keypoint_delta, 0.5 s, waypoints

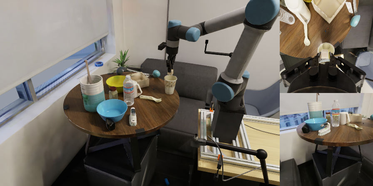R 198 551 1227, -1 100 0, 43 0 90, 28. Camera 733, 0 51 86, 100 0 0

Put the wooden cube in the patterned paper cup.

R503514501514499525490499475
